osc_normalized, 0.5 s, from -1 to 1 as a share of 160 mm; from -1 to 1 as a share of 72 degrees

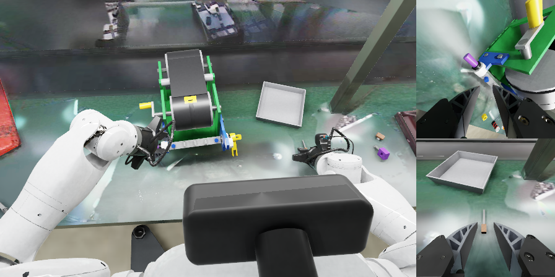R 440 -307 12, 68 -1 -73, -1 -100 0, 33. L 418 150 143, 36 -39 -85, 70 -49 52, 35. Camera 11 48 872, 50 -3 -87, -5 -100 0

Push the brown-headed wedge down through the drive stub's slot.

[-0.003, 0.001, 0.002, 0.000, 0.000, 0.000, 0.28, 0.000, 0.000, 0.000, 0.000, 0.000, 0.000, 0.20]
